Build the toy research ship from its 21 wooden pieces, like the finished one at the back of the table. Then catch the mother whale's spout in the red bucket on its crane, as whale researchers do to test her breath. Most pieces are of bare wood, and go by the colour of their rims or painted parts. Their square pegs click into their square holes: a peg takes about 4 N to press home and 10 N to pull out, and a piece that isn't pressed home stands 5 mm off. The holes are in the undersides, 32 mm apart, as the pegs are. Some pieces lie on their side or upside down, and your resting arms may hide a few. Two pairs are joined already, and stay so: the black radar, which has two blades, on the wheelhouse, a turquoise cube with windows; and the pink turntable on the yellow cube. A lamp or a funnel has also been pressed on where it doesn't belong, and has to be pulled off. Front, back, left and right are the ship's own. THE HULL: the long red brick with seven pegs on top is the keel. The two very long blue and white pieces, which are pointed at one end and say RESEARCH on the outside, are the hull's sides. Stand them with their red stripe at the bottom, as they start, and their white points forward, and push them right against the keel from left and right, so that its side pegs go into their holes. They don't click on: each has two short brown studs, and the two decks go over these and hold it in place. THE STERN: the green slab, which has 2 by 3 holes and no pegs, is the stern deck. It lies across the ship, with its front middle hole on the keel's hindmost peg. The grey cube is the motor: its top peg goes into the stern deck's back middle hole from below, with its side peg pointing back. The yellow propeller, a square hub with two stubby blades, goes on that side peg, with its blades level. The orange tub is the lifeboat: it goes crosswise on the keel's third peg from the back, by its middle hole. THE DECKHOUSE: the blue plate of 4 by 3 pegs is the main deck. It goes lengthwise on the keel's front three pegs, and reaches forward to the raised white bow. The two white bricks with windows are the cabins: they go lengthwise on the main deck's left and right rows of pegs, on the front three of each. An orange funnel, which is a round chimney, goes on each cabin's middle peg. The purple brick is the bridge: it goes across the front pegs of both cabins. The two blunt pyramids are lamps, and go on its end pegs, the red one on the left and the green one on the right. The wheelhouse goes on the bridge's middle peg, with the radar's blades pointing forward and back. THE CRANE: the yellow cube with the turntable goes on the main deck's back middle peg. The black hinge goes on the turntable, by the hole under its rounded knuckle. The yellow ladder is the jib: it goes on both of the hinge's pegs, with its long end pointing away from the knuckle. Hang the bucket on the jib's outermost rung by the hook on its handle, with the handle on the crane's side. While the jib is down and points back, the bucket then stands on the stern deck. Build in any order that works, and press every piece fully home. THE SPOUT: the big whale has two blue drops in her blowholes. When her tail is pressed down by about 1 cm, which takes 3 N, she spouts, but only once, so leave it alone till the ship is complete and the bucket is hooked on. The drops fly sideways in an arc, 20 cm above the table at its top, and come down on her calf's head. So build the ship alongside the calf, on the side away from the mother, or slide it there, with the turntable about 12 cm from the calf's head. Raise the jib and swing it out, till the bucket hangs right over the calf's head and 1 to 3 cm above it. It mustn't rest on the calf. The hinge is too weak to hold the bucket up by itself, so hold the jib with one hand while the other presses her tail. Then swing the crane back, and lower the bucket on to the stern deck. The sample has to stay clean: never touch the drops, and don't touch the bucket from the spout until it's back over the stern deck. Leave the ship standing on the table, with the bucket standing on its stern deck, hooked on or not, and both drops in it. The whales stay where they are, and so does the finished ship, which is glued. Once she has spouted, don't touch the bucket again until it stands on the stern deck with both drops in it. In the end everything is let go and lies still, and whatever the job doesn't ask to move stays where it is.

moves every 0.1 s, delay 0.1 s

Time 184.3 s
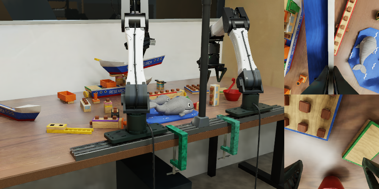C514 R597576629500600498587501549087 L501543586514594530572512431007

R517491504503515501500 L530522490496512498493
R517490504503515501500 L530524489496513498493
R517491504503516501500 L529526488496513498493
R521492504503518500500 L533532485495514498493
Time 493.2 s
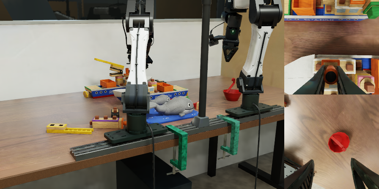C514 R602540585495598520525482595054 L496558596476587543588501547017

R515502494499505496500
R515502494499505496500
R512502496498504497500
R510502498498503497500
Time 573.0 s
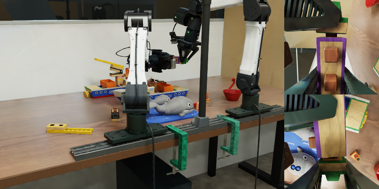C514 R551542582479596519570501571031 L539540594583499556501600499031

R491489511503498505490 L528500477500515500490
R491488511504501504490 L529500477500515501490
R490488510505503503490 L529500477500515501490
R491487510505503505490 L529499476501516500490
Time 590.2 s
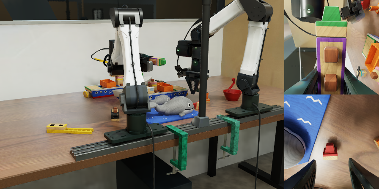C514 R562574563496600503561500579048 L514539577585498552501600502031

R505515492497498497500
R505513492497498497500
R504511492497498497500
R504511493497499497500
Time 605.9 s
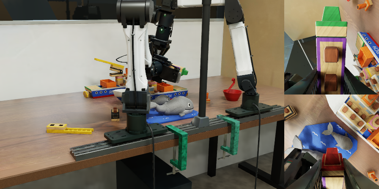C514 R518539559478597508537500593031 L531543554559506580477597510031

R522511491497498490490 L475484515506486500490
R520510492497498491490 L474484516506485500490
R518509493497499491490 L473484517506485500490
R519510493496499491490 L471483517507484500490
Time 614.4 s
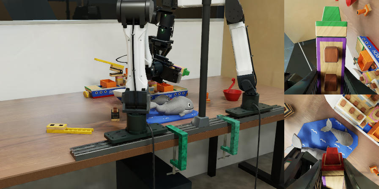C514 R520540559481598508542501591031 L533543553563506578478597510031

R524511489494498489490 L448479529508471501490
R520508490495498492490 L448481528507471500490
R522510490495499490490 L446480529507470500490
R525511490494500489490 L444479530508469501490
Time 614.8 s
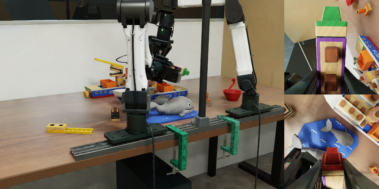C514 R520540559481598508542501591031 L533543553562506578478597510031

R525511489494498489490 L448479528508471501490
R524511487494496489490 L452480527508474501490
R524511486493496489490 L451477527509473501490
R523511486493497489490 L450474528511472501490
R524511488494498489490 L449477528509471501490
R525511489494498489490 L448481528507471502490
R525512490495498488490 L448485528506471502490
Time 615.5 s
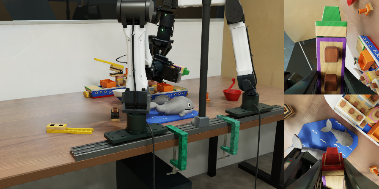C514 R520539559481598508542501591031 L533543553562506578479597510031

R525512491495498488490 L447486528505471502490
R525512490495498488490 L448483528507471502490
R524512488494498489490 L449480528508471501490
R524512488493498489490 L448480528508471501490
R524512488494498489490 L448481528508471501490
R524512489494498488490 L448481528508471502490
R524512489494498488490 L448481528507471502490
R524512489494498489490 L449481528508471501490
R524512489494498489490 L448480528508471501490
R524512489494498488490 L448481528507471501490
R524512488494498488490 L448481528507471501490
R520510491495498490490 L456483524507476501490
R517509492496498492490 L464486520505480501490
R513507494497499494490 L472489516504484501490
R510505496498499495490 L479492512503488501490
R507504497498499496490 L485494509502491501490
R504502498499500498490 L491496506501495501490
R502502498 L494497504501496501490
R500501499499500499490 L498498502500498500490
R496498501500500502490 L501501500499500500490
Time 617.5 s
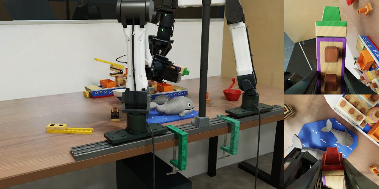C514 R520539559481598508542501591031 L532543553562506578478597510031

R493497502501500503490 L503502498499501500490
R492496502501500504490 L504503497498502500490
R493496502501500503490 L503504498
R493496502501500503490 L503503498
R493496502501500503490 L503503498
R493496502501500503490 L503503498
R493496502501500503490 L503503498
R495497501500500502490 L501502499499500500490
R498499500500500501490 L499500501
R500499500 L498500501500499500490
R501501499499500499490 L497499502500498500490
R504502498499500498490 L496498503
R503501498 L496498503
R503502499 L496498503
R503501499 L498498503
R503501499 L498498503
R503501499 L498498503
R503501499 L498498503
R503501499 L498498503
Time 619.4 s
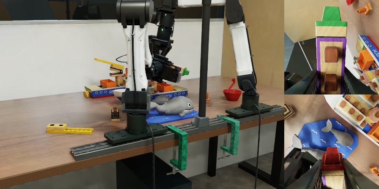C514 R520539559481598508542501591031 L532543553562506578478597510031

R501501499 L498498502
L498498502
L498498502
L498498502
R501501499499499499518 L498498502
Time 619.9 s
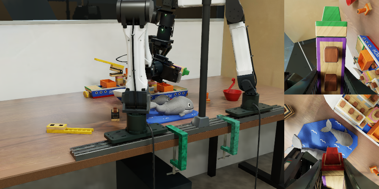C514 R520539559481598509542500591031 L533543553562507578478597509031

R501501499499499499518 L498498502
R499500501500500500512 L498497501
R496500500 L499495501
R496500500 L499495501
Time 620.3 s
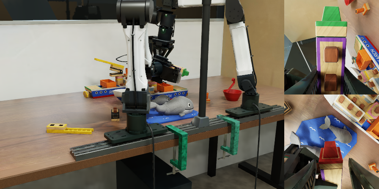C514 R522539559484598508542499591048 L532544554561508579478597508031

R496500500 L500495501
R496500500 L500496501
R497501500 L500496500
R498498499 L501497500
R500494498 L501498500
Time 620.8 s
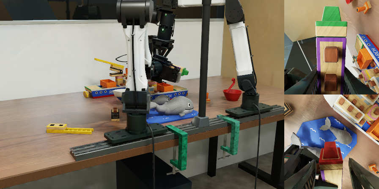C514 R521539559483598508542500591048 L532543554561507579478597508031

R502488498 L501498500
R504483498
R505479499 L501501499
R505478499 L501501498
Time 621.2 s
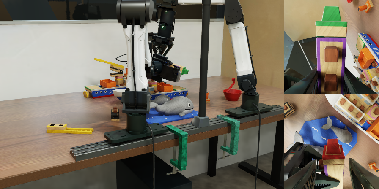C514 R521535558482598507542501591048 L532542554561506579478597509031

R505477500 L501501498
R505476500 L501501498
R510484503501499500500 L500502501498499499490
R515492505 L499502504497498498490
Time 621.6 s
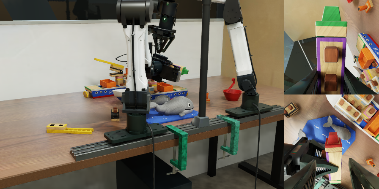C514 R523528557482598507542501591048 L532542554561506579478597509031

R527498508501497499500 L498502511492497495490
R538500510501497498500 L497502518488496493490
R546500510502496500500 L496501521486494491490
R547500508503495501500 L494502522486493490490
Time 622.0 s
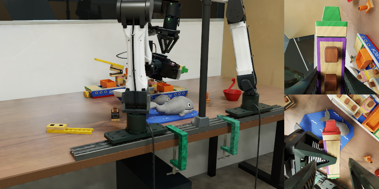C514 R529529559485599505540502592048 L531542558559510580482598501031

R547503506502495500500 L493504520486493490490
R546507504502495500508 L493506519485493490490
R546511502501494500508 L493506518485493490490
R547513500501494499500 L494505519486493490490
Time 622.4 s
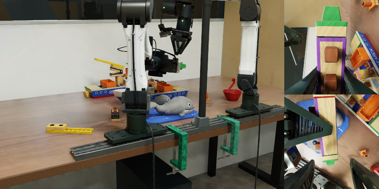C514 R543532561484599504537502593054 L529541564554516583492599486031

R534508500502494500500 L495505514490495493490
R532512501502494500500 L495505513489495493490
R534518502501493500500 L494507514488494492490
R542523502500493499500 L494505516487493491490
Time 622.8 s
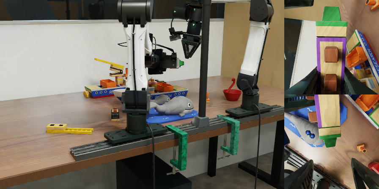C514 R554536561484599503533502594055 L528541568551521583500597475031

R531516500501494500500 L495505512490494493490
R528517503501492501500 L495505512490494493490
R529522506501491501500 L494506513488494493490
R536528508500491500500 L493505515487493492490
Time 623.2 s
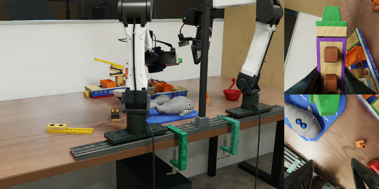C514 R565543564483599502529503596055 L526541572547528584510593464031

R527520503500491500500 L495504512491494493490
R524520505501490501500 L495504511491493493490
R524524509502489503500 L494507511488493492490
R530530511501489503500 L493506513487492491490
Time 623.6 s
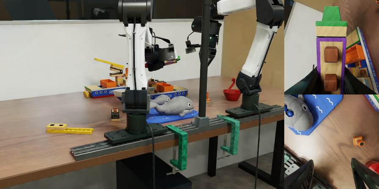C514 R571550567482598500524504597055 L525541575544532584518588457031

R523522505500489502500 L495504511491494493490
R517520510501488502500 L495505511491493493490
R514523518502489503500 L494507511489493493490
R517530523500490502500 L493507512488491492490
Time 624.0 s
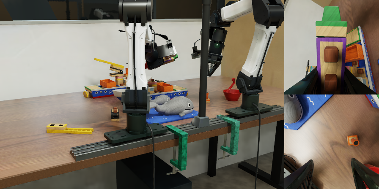C514 R578556573478598501517503599055 L523540578540537584528582450031

R514524513498491501500 L494505510491493494490
R512524513499491501500 L494505510491493493490
R511525518501491502500 L493507511489492492490
R513530520500492502500 L492507512488491491490
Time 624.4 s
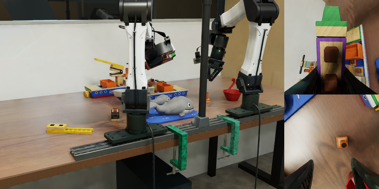C514 R581564582476597501510501600055 L521540581537543583537575445031

R510535511499493501500 L491507514486488490490
R505539504499494501500 L489507515485486489490
R503528496497496500500 L488507516484484488490
R504516491496499500500 L487507516484483487490
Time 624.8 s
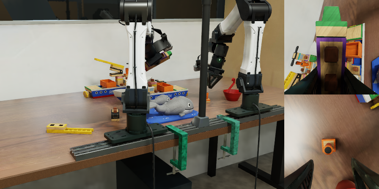C514 R582575589474596501503500600055 L518541585530553579553560440031

R504506493 L486507515484482487490
R505504493 L486508514485481487490
R505505493 L486508513485480488490
R505505493 L486508512485480488490
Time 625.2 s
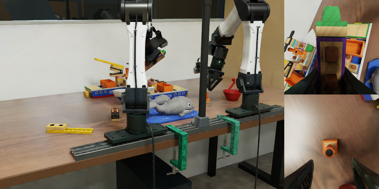C514 R583576588473596500503501600055 L514541588524562575568545442031

R504503495 L485508511485480488490
R502500498 L485508509486479489490
L485508508486479490490
L485508507486478490490
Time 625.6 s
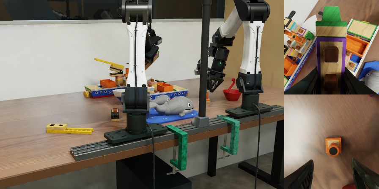C514 R583577587473596498503503600055 L510542591515573567585526453031

L484508506487478490490
L484508505487477491490
R500498501 L484509503487477492490
L484508502488477492490
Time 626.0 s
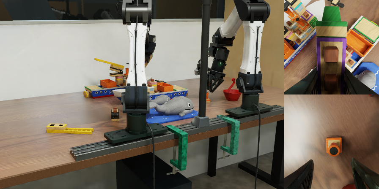C514 R584577587473596498503503600055 L506541591509580560594513468031

L483508501488476493490
L483508500488476494490
L483508499489475495490
L483508497489475495490
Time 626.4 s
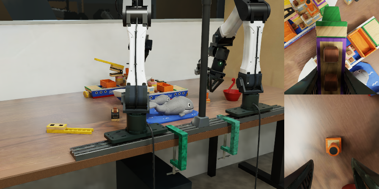C514 R583577587473596498503502600055 L501541590502587550599503490031

L482509495489474496490
L482509495490474496490
L482513494490474497490
L482516492489474498490
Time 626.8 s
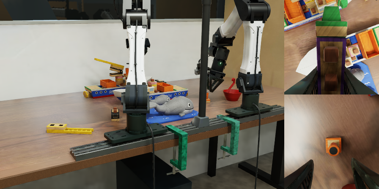C514 R583577587473596499503502600055 L497540588495592540599499515031

L483528492490475499490
L484537494491477500490
L488535494492483501490
L492540493492488501490
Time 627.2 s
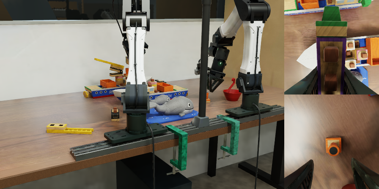C514 R583577587473596499503502600055 L493544586489594532593498538031

L495541492492492501490
L497541491492494501490
L497537491492496502490
L499534492493497502490
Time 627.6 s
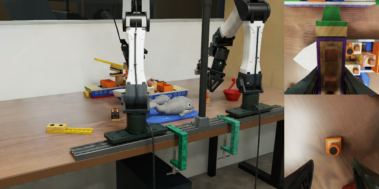C514 R583577587473596499503502600055 L491550586487595529589498546031

L501532493493499502490
L502531492493500502490
L503530493493500502490
L504530492493501502490
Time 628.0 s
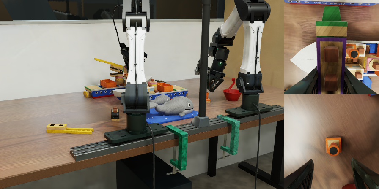C514 R583577587473596499503502600055 L491554586486595528587499548031

L504529493493501502490
L504528492493501502490
L504525492493501502490
L504523492493501502490
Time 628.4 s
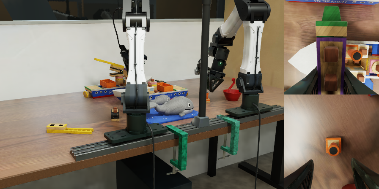C514 R583577587473596499503502600055 L491556586486595528587499549031

L504522492493502502490
L504522492493502501490
L504522492493502501490
L504518494494502501490
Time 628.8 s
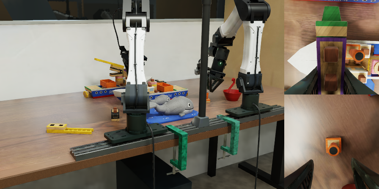C514 R583577587473596499503502600055 L491558585485595527587500549031

L504511496497502501490
L502503498
hold
L499497501
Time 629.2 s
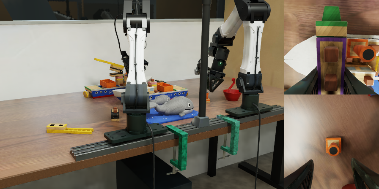C514 R583577587473596499503502600055 L492563584485596522587502548031

L499497501
L499497501
L500497500
L500497500
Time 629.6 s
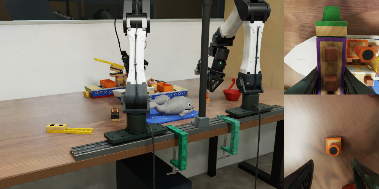C514 R583577587473596499503502600055 L492563584485596523588503548031

L500497500
L500497500
L500497500
L500497500
L500497500
L499497500
L500497500
L500497500
L500497500
L500497500
L500497500
L501497501
L503498501
L505500501500500499490
L506501502500501498490
L507501502
L507501502500501497490
L507501502500501497490
L507501502500501497490
L506501502
L506501502
L505501502
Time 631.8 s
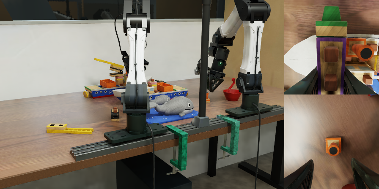C514 R583577587473596499503502600055 L493563584486596523588501547031

L504501502
L502501502
L500501502
hold
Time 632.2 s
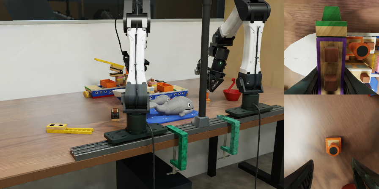C514 R583577587473596499503502600055 L494563584488597523588500547031

hold
hold
hold
hold
L499502500
